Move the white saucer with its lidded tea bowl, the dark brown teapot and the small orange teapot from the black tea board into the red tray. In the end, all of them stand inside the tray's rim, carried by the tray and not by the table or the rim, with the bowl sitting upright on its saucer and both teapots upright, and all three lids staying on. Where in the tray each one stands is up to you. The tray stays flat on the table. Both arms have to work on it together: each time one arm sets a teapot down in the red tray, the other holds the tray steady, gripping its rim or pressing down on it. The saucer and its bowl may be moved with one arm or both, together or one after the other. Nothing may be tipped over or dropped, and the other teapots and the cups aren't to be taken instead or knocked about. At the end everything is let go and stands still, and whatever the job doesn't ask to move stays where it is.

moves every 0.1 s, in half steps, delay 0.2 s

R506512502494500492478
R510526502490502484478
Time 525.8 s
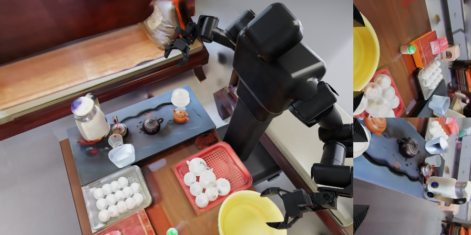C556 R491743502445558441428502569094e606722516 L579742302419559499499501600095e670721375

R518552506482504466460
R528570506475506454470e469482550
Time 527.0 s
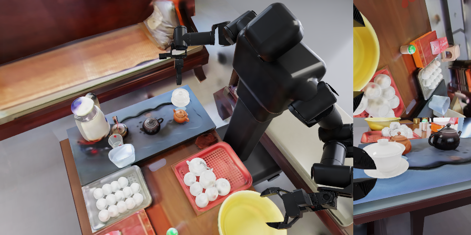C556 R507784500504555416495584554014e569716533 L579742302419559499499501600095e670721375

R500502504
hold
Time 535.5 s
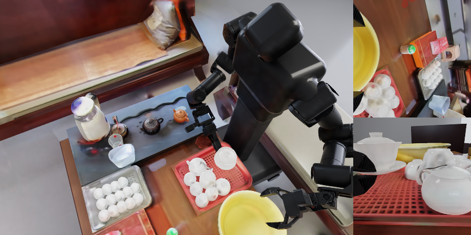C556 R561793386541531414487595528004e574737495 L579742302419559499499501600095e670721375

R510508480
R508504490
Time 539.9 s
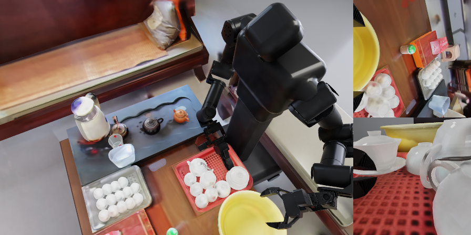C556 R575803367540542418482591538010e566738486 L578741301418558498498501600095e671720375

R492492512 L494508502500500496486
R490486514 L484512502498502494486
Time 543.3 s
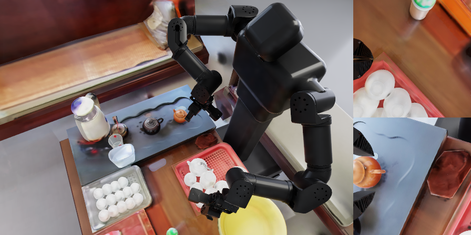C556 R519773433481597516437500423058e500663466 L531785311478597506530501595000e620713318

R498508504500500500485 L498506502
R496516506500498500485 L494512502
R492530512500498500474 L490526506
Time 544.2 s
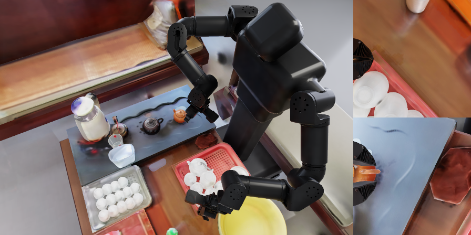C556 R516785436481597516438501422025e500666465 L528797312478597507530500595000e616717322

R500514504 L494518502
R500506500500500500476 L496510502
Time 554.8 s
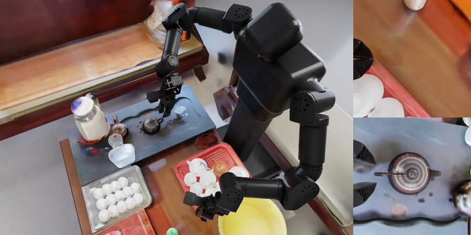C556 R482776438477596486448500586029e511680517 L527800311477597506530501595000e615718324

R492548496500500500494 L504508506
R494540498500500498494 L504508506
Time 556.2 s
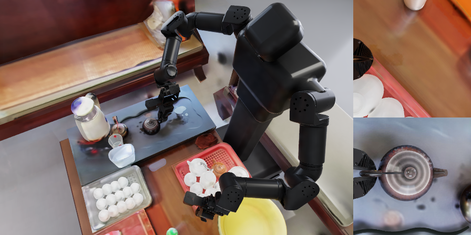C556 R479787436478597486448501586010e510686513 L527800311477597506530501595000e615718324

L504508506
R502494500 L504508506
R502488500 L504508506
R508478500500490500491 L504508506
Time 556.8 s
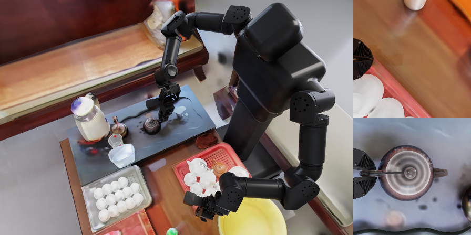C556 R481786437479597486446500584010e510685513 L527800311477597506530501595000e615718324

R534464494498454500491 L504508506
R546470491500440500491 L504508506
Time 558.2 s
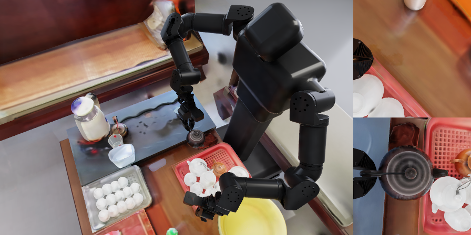C556 R522780414516597480420501440010e502679494 L527800311477597506530501595000e615718324

R581514429500442500491 L504508506
R567522437498448500491e505516406 L504508506
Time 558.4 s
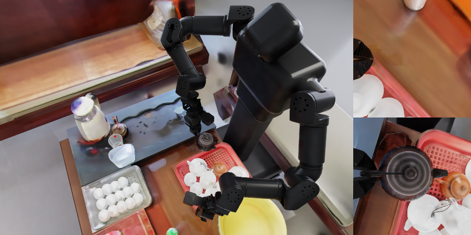C556 R532781407520597484434501425010e501679484 L527800311477597506530501595000e615718324

R559528443498454500491e513524420 L504508506
R547530459500466500491 L504508506
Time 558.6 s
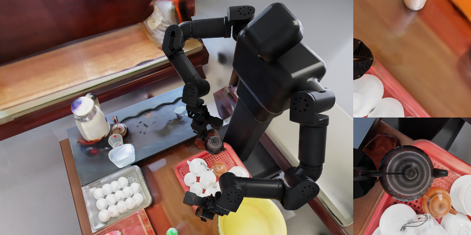C556 R539783400523597488451501413010e501680474 L527800311477597506530501595000e615718324

R538524465500474500491 L504508506
R518518478500486500491 L504508506
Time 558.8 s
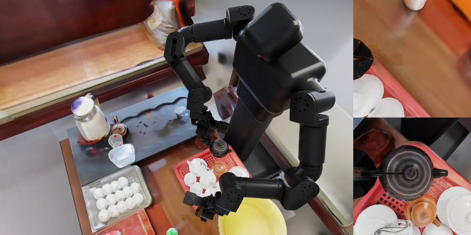C556 R544786396524597491463501407010e502682467 L527800311477597506530501595000e615718324

R510512486500492500491 L504508506
R502504494e504516504 L504508506
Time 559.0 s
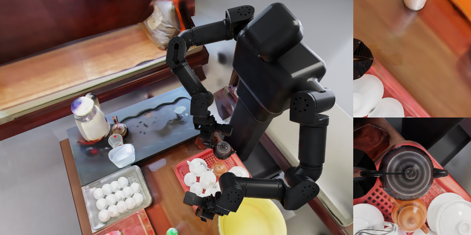C556 R546788393524597493469501405010e503683463 L527800311477597506530501595000e615718324

R504498494e502514508 L504508506
R504496496 L504508506
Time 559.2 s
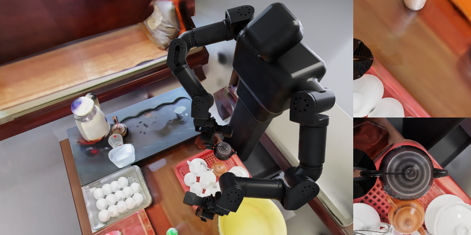C556 R546789393524597494471501404010e504684462 L527800311477597506530501595000e615718324

R502496496 L504508506
R502496496 L504508506
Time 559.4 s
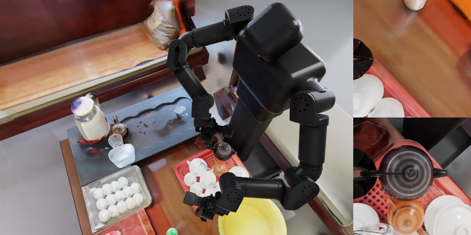C556 R547789393524597494470502405010e504685463 L527800311477597506530501595000e615718324

R500496494 L504508506
R500496496 L504508506
L504508506
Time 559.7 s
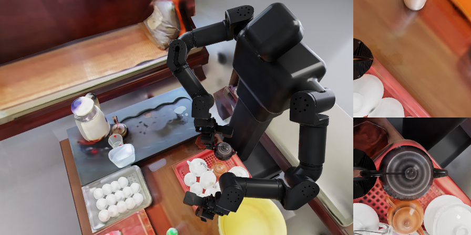C556 R547789393524597494470501405010e504685463 L527800311477597506530501595000e615718324

L504508506
L504508506
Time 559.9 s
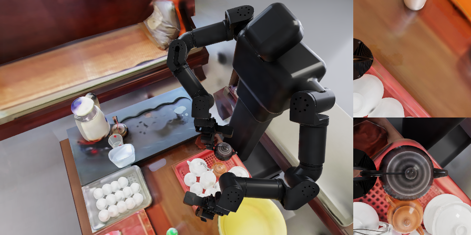C556 R547789393525597493470501405010e504685463 L527800311477597506530501595000e615718324

L504508506
R500504500 L504508506
R498510500 L504508506
R496520502 L504508506
R496526502 L504508506
R500528502e508528508 L504508506
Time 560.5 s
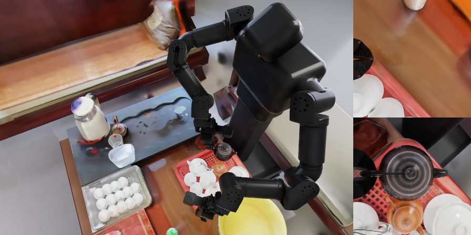C556 R546791393525597493470501405010e504686463 L527800311477597506530501595000e615718324

R500528500e510532510 L504508506
R502526502 L504508506
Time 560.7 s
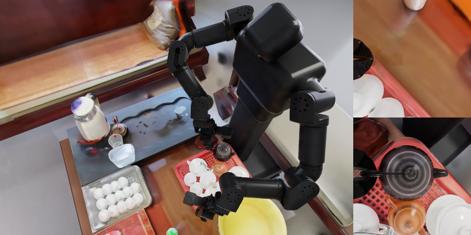C556 R546793393524597493471501404010e505688463 L527800311477597506530501595000e615718324

R498522500 L504508506
R498518500 L504508506
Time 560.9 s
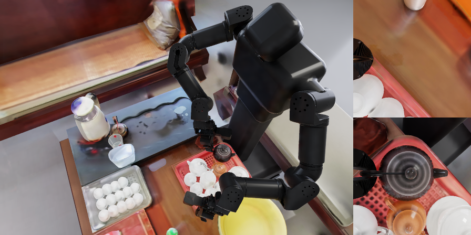C556 R546796393525597493470501405010e506690464 L527800311477597506530501595000e615718324

R500518500 L504508506
R502514500 L504508506
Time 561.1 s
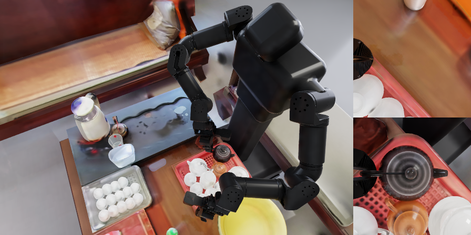C556 R546797393525597493470501405010e506691464 L527800311477597506530501595000e615718324

R502510500e506518510 L504508506
R500508502e506516510 L504508506
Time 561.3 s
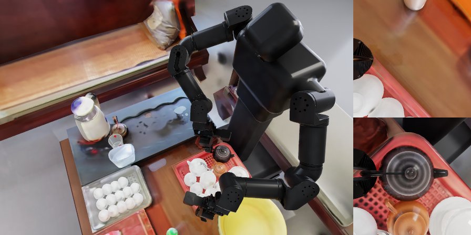C556 R546798393525597493470501405010e507692464 L527800311477597506530501595000e615718324

R500508504 L504508506
R500506504 L504508506
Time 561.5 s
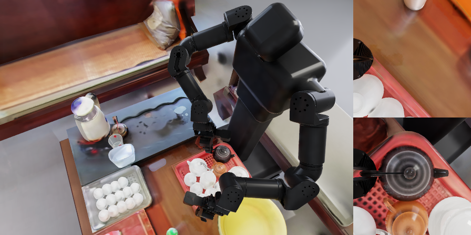C556 R546798392525597493470501404010e507693464 L527800311477597506530501595000e615718324

R500506504 L504508506
R500506504 L504508506
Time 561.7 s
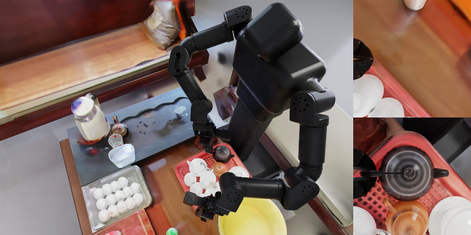C556 R546799392525597493470501405010e507694465 L527800311477597506530501595000e615718324

R500506504 L504508506
R500506504 L504508506
R500506504 L504508506
R500506504500500500514 L504508506
R500506504500500500510 L504508506
R500506506500500500508 L504508506
L504508506
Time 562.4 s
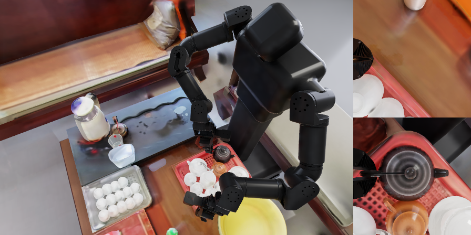C556 R547799393525597493470501404017e507694465 L527800311477597506530501595000e615718324

R498492502 L504508506
R500482500 L504508506
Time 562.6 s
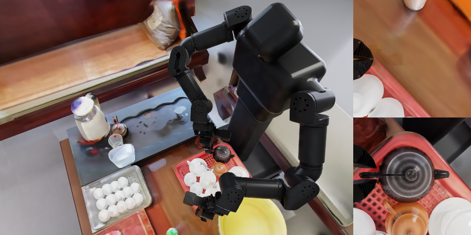C556 R546799393525597493470501405018e507694465 L527800311477597506530501595000e615718324

R496462502e494494518 L504500506
R490450506e490488526 L504494506
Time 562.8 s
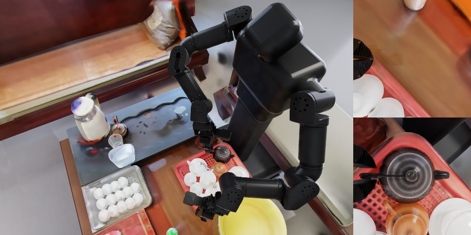C556 R546798393525597493470501405018e507694466 L527800311477597506530501595000e615718324

R478432518500502500532 L504476504
R466420528500500500532 L502458498
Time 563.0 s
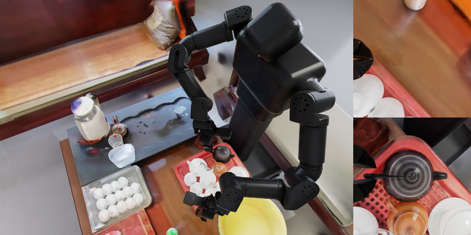C556 R545792395525597493470501405022e505691469 L528799312478597506530500595000e615718323

R445410539498500500540 L506436490500500500535
R439408551498500500540 L510424484500500502535
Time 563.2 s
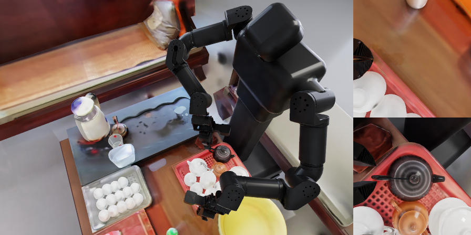C556 R542786397525597494470502405042e503688473 L528797312479597507530500595000e616717322

R441418549498500502540 L520414472500500502540
R451428541498498502530e497462574 L530412470500500502540
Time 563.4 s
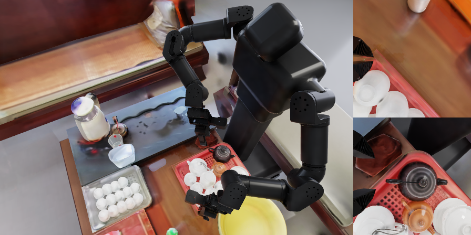C556 R536777403525597494470502405064e501681481 L530790311479597507530500596023e618714319

R466448530500500500517e501480554 L532420468498500502540
R478464516498502500507 L528432474498500502540
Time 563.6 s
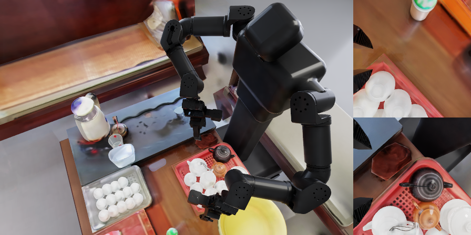C556 R531770408525597494470501404088e501677488 L533781307479597507529500596046e621710316

R492482506 L520452482500500500536
R498492502 L512466488500500500523
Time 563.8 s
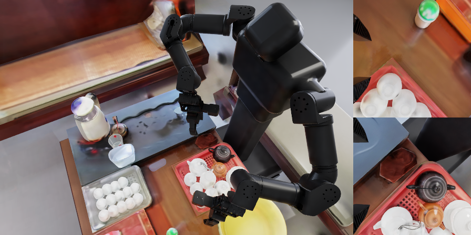C556 R528766409525597493469501405095e501675492 L536774305478597507530500596071e624706313

L504482496500500500512
L498490498
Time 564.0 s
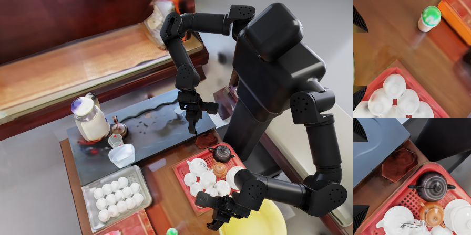C556 R528766410525597493469501405095e501675493 L538771304479597507530500596091e625704312

L498496502
hold
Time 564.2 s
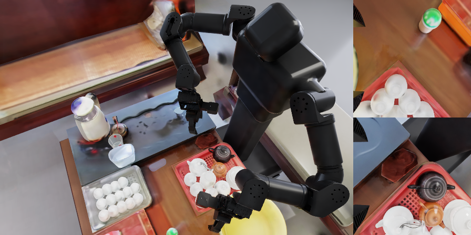C556 R528766410525597493469501405095e501675493 L538770303479597507529500596095e626704312

hold
hold
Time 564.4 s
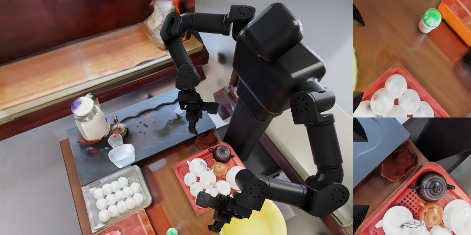C556 R528766410525597493470501405095e501675493 L538770303478597507530500596095e625704311

hold
hold
